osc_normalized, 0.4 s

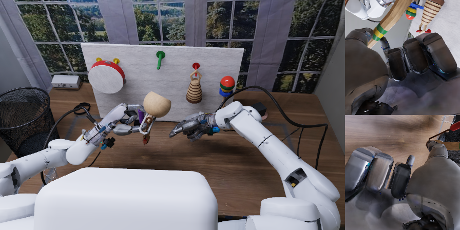R 537 -34 153, -44 81 -39, -67 0 74, 36, tips -47 -145 227, -43 -190 227, -17 -149 123, 4 -150 118, 19 -160 112. L 476 43 302, -10 -97 -21, 85 -19 49, 14, tips -65 148 221, -65 173 222, -34 144 125, -13 145 122, 3 153 114. Camera -144 -37 954, 71 0 -71, 0 -100 0

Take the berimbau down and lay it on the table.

[0.000, 0.000, 0.000, 0.000, 0.000, 0.000, 0.19, 0.000, 0.000, 0.000, 0.000, 0.000, 0.000, 0.000, 0.000, 0.000, 0.000, 0.000, 0.000, 0.000, 0.000, 0.000, 0.058, 0.026, -0.162, -0.470, 0.555, 0.166, 1.00, 0.000, 0.000, 0.000, 0.000, 0.000, 0.000, 0.000, 0.000, 0.000, 0.000, 0.000, 0.000, 0.000, 0.000, 0.000]
